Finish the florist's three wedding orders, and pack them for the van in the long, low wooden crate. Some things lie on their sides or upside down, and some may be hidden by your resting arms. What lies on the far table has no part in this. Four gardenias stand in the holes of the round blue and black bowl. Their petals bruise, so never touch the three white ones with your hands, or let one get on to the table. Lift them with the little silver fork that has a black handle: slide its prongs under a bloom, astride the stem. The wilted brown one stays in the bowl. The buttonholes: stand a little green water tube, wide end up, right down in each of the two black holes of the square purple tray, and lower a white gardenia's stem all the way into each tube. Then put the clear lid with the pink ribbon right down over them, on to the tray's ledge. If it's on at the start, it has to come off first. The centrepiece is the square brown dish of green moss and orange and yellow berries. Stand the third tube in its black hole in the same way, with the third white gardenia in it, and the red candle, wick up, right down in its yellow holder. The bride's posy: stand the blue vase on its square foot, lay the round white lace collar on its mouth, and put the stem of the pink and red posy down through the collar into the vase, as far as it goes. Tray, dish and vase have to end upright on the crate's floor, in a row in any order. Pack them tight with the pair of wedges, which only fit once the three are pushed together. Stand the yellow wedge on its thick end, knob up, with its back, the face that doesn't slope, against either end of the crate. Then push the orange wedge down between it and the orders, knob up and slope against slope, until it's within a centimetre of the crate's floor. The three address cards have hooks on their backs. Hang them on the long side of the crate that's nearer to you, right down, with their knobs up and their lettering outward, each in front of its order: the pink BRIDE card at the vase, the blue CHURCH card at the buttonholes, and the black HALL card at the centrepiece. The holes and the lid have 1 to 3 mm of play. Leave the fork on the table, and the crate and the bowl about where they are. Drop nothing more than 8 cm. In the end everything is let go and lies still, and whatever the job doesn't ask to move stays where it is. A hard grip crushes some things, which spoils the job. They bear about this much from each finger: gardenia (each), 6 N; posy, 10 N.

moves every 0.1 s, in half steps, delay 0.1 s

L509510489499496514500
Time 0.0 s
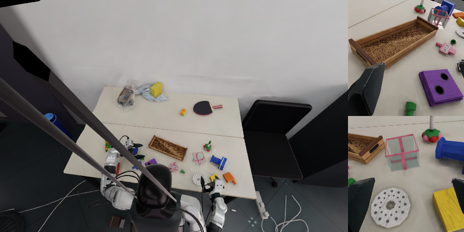C551 R559729326486531594598517509083e542710243 L462726361593528523530476408083e424712304

L519520479496492530500
L534534458495488552500
L541542446494484566500
L541544440496484566500
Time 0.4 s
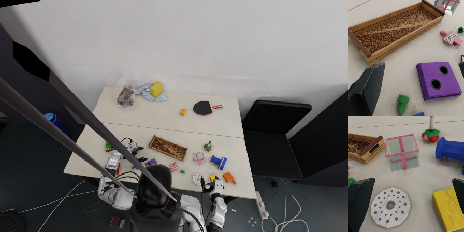C551 R559729326486531594598517509083e542710243 L466730357584547527540480410083e422713301

L533544440499484562500
L519538451501486550500
L510530459500490540500
L501518480501492524500
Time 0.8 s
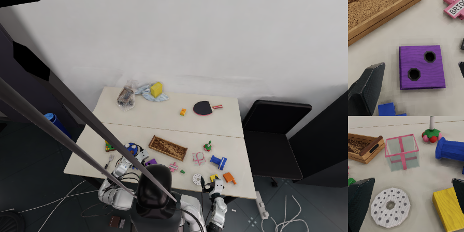C551 R559729326486531594598517509083e542710243 L472737347561572532551495414083e423714300

L497510490499496510500
L496504498
hold
hold
